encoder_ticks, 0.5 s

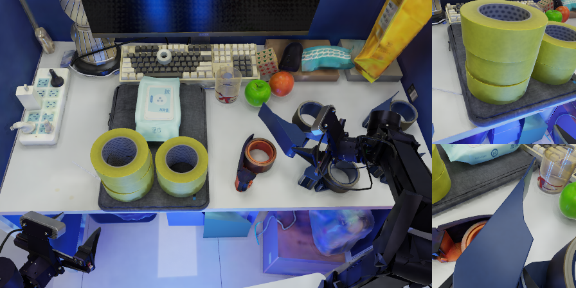R joints -29 92 61 -39 -61 -67, 361 -335 151, 57 66 -48, 75 -66 -2, 41. L joints -11 34 10 5 22 3, 251 191 145, 78 -54 -31, -54 -84 10, 88. Camera -14 -3 858, 49 -15 -86, -20 -98 6
1721,3090,2746,1606,1357,1287,41,1925,2430,2166,2104,2303,2078,88

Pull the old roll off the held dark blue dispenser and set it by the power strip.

1812,3072,2794,1359,1305,1042,0,1896,2702,2450,1971,2425,2255,88
